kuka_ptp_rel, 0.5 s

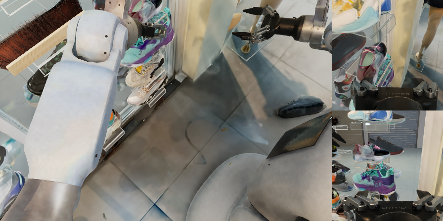R joints -97 64 71 135 38 -34 -25, 414 -325 746, 92 27 -29, 28 -96 -1, 103. L joints -40 -53 62 -94 -89 42 12, 565 -84 817, 30 -70 -65, -92 -40 1, 86. Camera 190 265 1355, 28 -31 -91, -75 -67 0

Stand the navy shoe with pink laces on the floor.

L: PTP_REL {A1 0.39, A2 -2.23, A3 0.64, A4 4.97, A5 2.32, A6 -0.96, A7 3.29}
L: GRIP(85.7)
